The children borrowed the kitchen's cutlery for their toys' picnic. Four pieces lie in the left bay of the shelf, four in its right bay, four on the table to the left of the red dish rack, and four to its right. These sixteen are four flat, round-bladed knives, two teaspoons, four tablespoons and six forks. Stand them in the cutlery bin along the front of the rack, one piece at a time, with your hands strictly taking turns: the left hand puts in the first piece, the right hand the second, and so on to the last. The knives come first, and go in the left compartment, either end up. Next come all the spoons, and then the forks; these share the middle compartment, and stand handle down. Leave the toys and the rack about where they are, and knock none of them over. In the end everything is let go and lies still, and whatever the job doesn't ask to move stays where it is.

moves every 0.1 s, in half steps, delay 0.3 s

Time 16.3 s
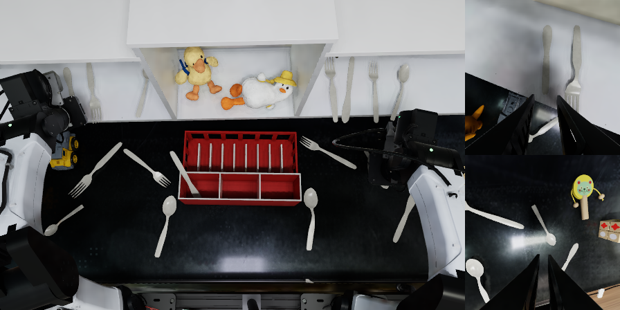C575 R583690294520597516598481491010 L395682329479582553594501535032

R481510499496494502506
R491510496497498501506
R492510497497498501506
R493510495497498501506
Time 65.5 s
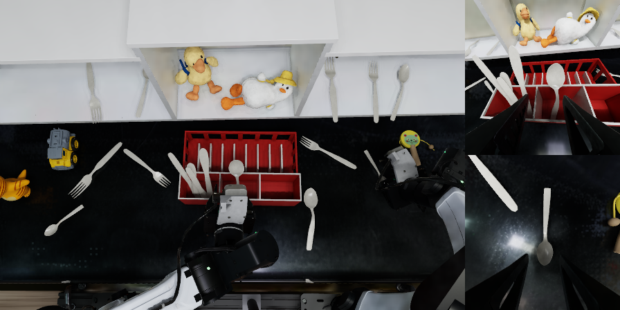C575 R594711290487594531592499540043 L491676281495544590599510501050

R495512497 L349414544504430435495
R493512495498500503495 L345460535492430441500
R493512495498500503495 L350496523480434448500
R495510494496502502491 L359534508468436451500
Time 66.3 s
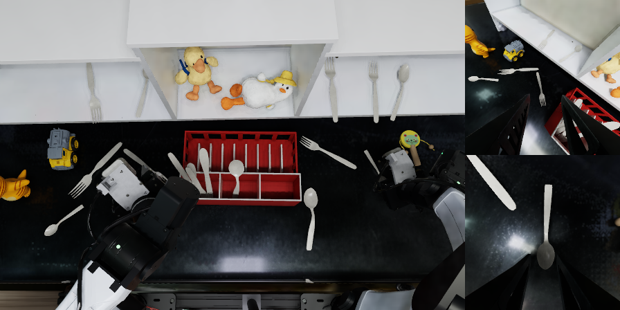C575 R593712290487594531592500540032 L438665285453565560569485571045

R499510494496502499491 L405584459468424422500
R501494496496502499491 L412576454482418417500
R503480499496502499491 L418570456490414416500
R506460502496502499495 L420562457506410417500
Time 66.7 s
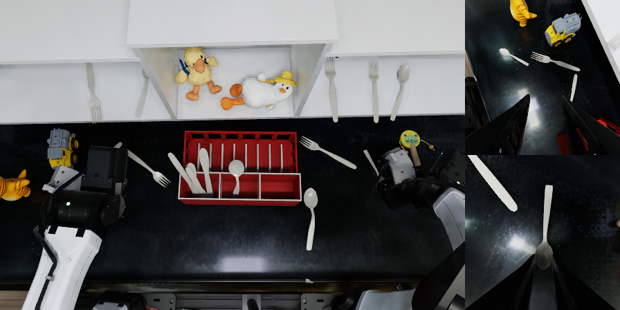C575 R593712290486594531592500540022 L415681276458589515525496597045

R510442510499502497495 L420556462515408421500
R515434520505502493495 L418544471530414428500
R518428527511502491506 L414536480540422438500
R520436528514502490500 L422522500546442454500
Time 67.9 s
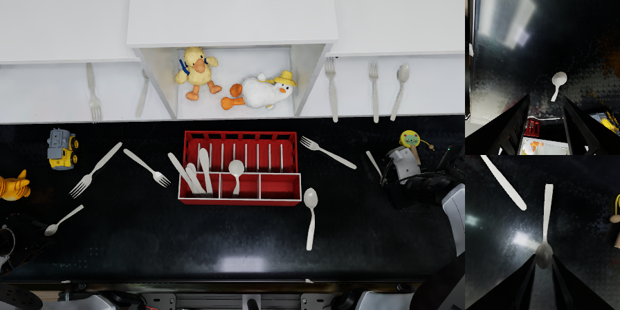C575 R593704289485595527592503540021 L383703256527595517434506575045

L492494509506500502500
L495498504
L496498502
hold
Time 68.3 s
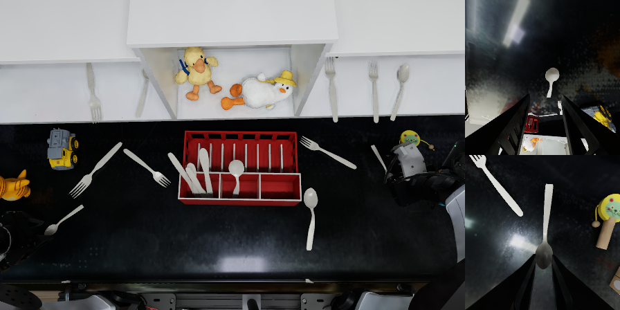C575 R594702291487595530592501539021 L381701258526594522434501575045

hold
hold
R479482502494480488500
R459466506489460478500
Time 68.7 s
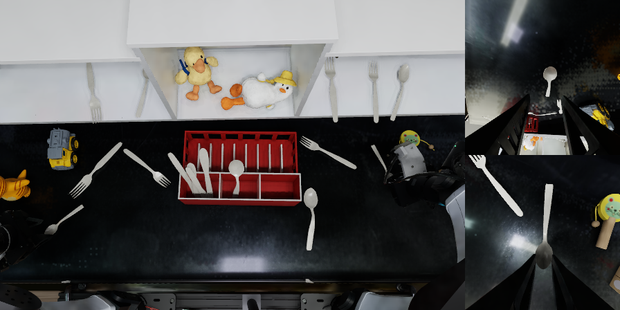C575 R594702291487595530592500539021 L380701259526594522434500575045

R439434514485432458500
R433414520487412445500
R431402516489400434500
R434400511490396430500
R436398505492394427500
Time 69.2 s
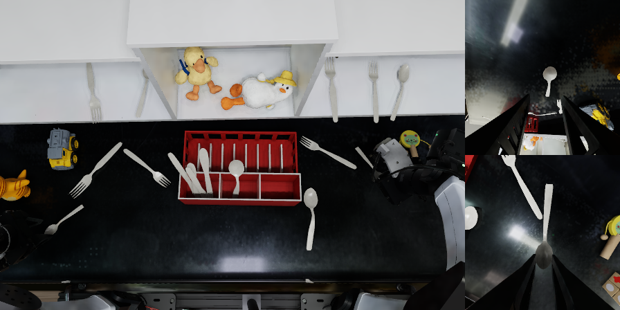C575 R582693291492598518577495564021 L380701259526594522434500575045

R436396505493392425500
R431398501495392426500
R426400502497390427500
R418414499495390429500
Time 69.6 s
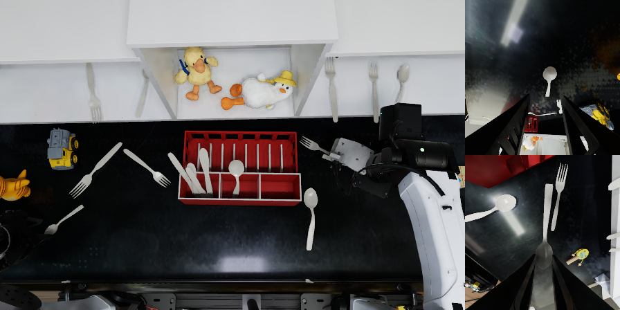C575 R565676291513598515525482595021 L380701259526594522434500575045

R410424497495390429500
R401436493497392427500
R394442492499392427500
R384450493504396423500
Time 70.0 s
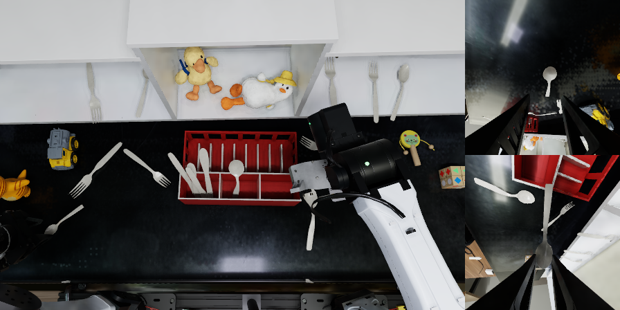C575 R547662288530591528460486591021 L380701259526594522434500575045

R376458493508396421500
R363472498520408421500
R355480502529416426500
R370512523536448447500
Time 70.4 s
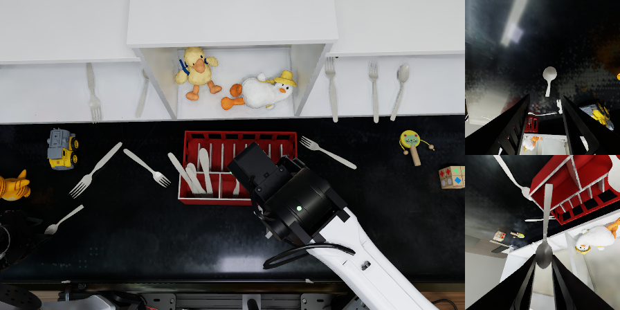C575 R524653283534580550414504552021 L380701259526594522434500575045

R387534544538472470500
R426556544530492484500
R457570531522500489500
R482584512513500485500
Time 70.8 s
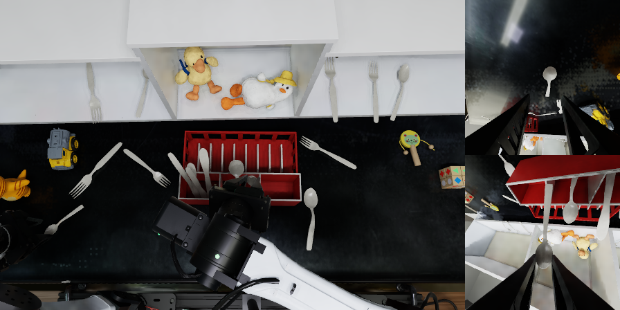C575 R500655283527564572404517521021 L380701259526594522434500575045

R494596501508500481500
R499598497504500481500
R501594496504500481500
R501588496504500483500
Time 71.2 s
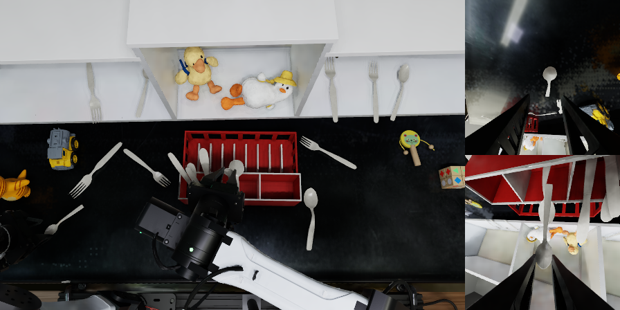C575 R493664287526558577403513522021 L380701259526594522434500575045

R503584495504500483500
R507562497502500482500
R510542500502500482500
R510526500505500486500
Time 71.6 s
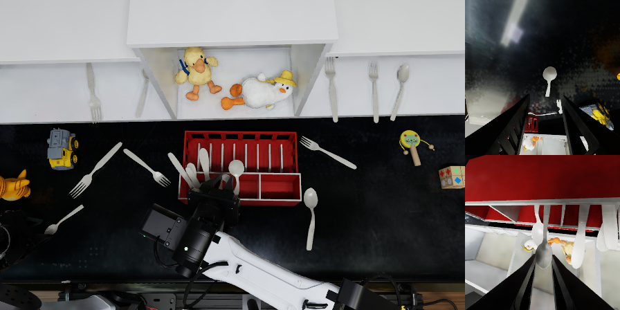C575 R492676286526558577403514522021 L380701259526594522434500575045

R510524500505500486500
R510524500505500486500
R510524500503500485500
R507520500502500487500
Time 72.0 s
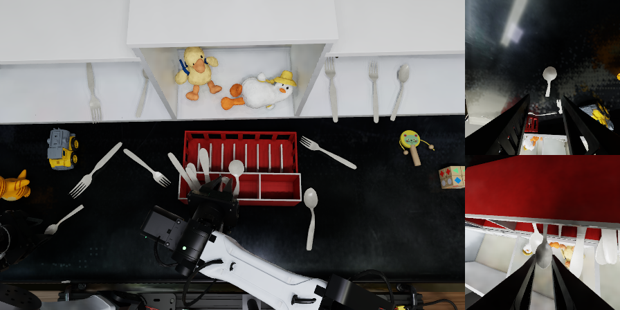C575 R492678286527558577404515522021 L380701259526594522434500575045

R504512501503500492500
R504504501
hold
hold
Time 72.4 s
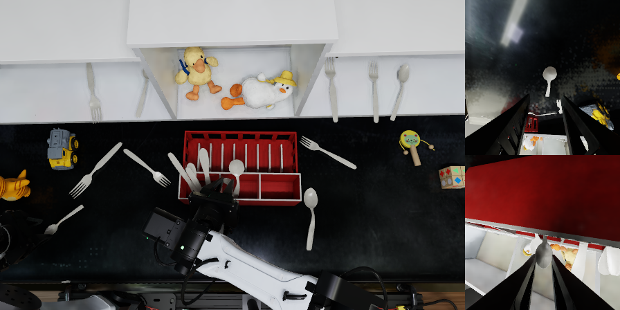C575 R493681286530555578405520523021 L380701259526594522434500575045

hold
hold
R498500499500500500518 L496508502
R500500500500500500518 L491514503
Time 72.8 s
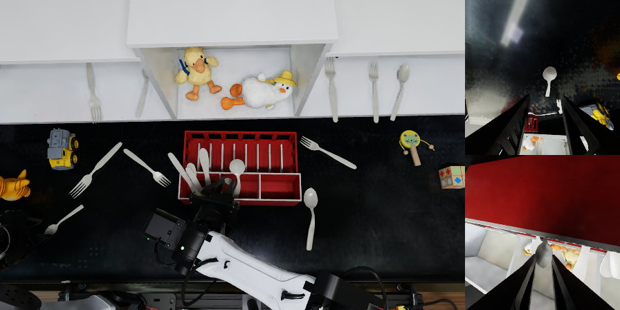C575 R493681286530554578405520523021 L380701259526594522434500575045

R493480485499500502510 L493528500
R489462470 L497538498
R486436464499502509500 L506544495
R481418468501508520500 L520550489497500493500
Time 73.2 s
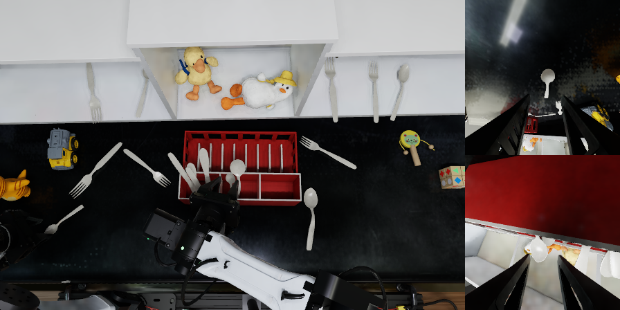C575 R493681285531554578405521523038 L379703260525594523434499575045

R519418472493534546500 L527546485496500492500
R553422476483558574500 L525540485496500492500
R582446476479582590495 L523530487497500493500
R597466482476600598495 L521524488497500493500
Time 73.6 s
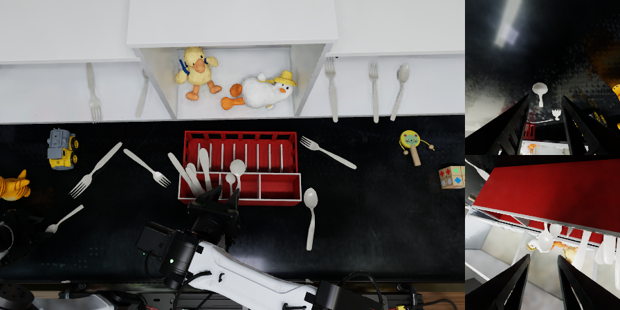C575 R495673279535556575406526524038 L377709260523594524434497575045

R598494477477610591500 L522518489496500492500
R595514471475616582500 L521514490497500493500
R591528463477620572500 L520514489497500493495
R589534459480624564500 L521514490497500493495
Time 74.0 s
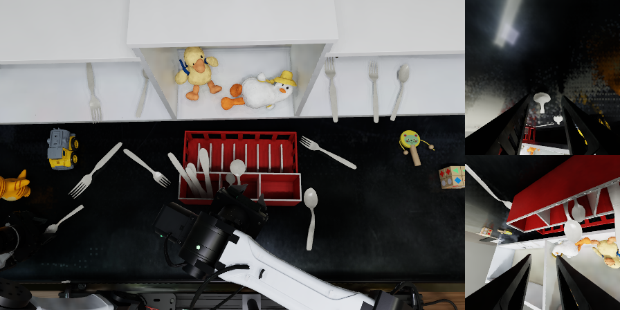C575 R511667278538576553423494564034 L377711260523594524434497575045

R582534459485628557500 L521514490497500493491
R577530458487630551500 L521514490497500493491
R568532462489632544500 L518514491496500495491
R562536463491634538500 L517512492496502495491
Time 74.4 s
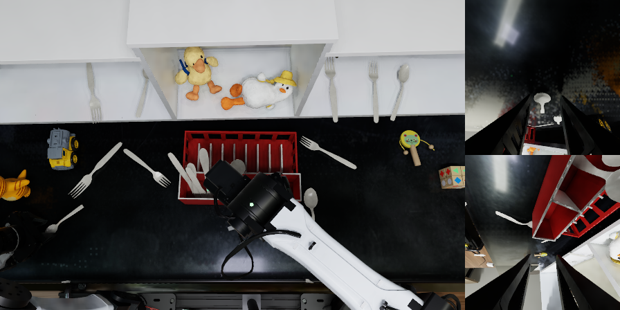C575 R528673276537590521479486597034 L377711260523594524433498574038

R553542466492634533500 L516512494498502496491
R545546470492636529500 L515512496498502496491
R534552475492636526500 L511496498498502496491
R525558478491636523500 L509480501498502496491
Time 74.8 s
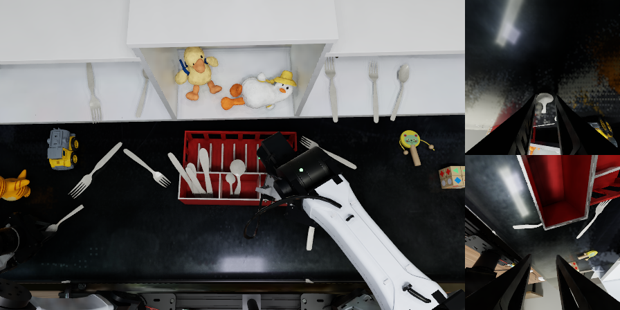C575 R542680272530595492547493588034 L378711259524594523433499574024

R504568481483628525500 L503462502499502497495
R485574483479620527500 L497446505500500500495
R465566488480598530500 L492444509502500504495
R454554490481580531500 L493444507503502507506
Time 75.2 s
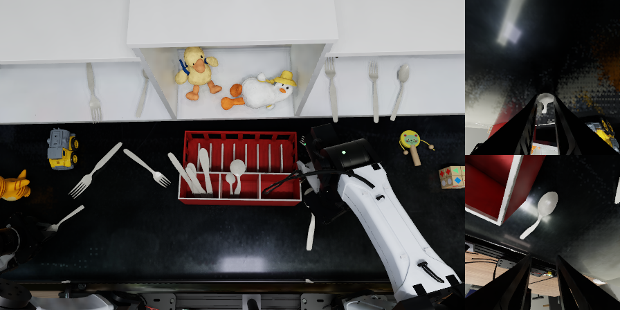C575 R551690269511596475592500539034 L379710259527594522433502574023

R458526493487554525500 L493454507504502508500
R469506496492534519500 L493462507506502509500
R478494500497520515500 L495470507504500508500
R483494503499512512500 L497474505503500507500
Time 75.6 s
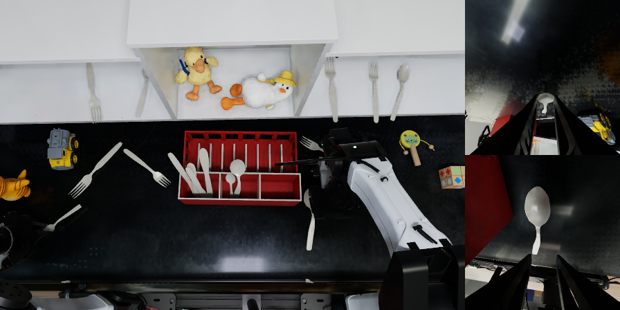C575 R548702268490594466599510498034 L379706259528594522433503574023

R488494504499510512500 L497474505503502507500
R491496503500508510500 L498474503503502507500
R492496502500506507500 L495478504503500507500
R493496503501504506500 L498486503
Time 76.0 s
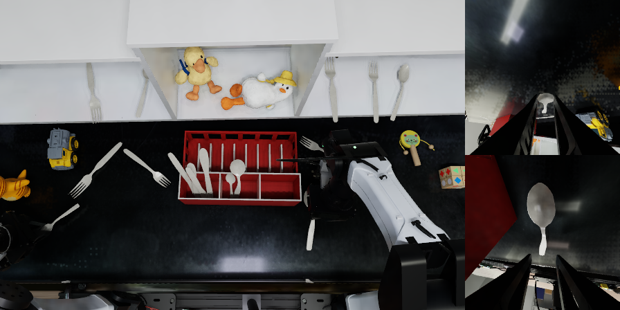C575 R546701267485593466599513492034 L379705259528594522433502574023

R496498502 L501494503
hold
hold
hold
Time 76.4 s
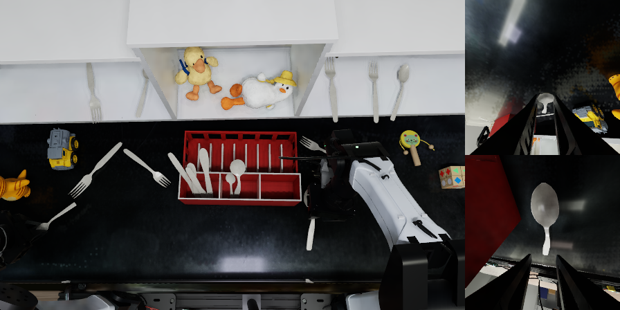C575 R545701267481592466598516489034 L378702259525594523433499574023

hold
L533490508488500499500
L563478514480498498500
L594458540475510512500
L609450557474520524500
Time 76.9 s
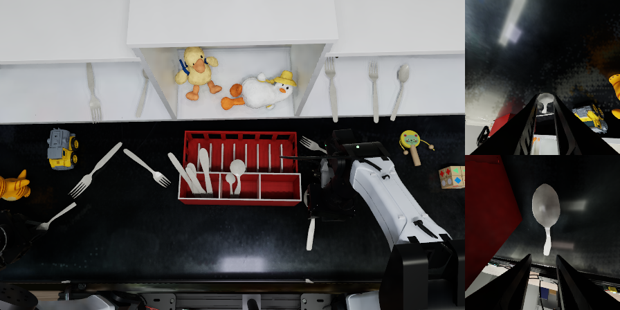C575 R545701268481592466598516488034 L379701260525594521433501574023

L616444572483532535500
L608442576493536542500
L595434580506534548500
L588424584518532551500
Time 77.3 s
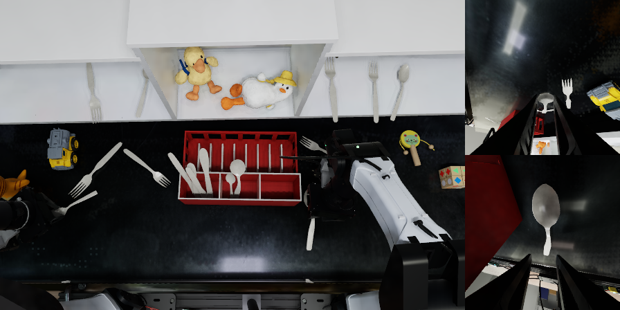C575 R545701268481592466598516488034 L398691272517598509447501585023

L584416582529526549500
L584412582538522548500
L587406579545516543500
L590402574551512540500
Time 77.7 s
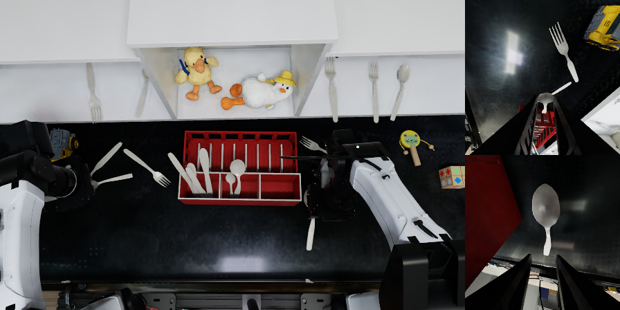C575 R545701268481592466598516488034 L418679286496599516473483595023

L593398562553508532500
L595396553555506526500
L603400534551514521500
L611404518547520520500
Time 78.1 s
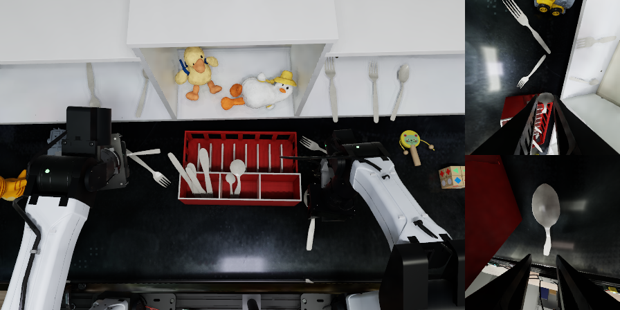C575 R545701268481592466598516488034 L438663299483588544494454589023

L621420493535538524500
L628434476526552530500
L624458457515570545500
L621474447510582560500
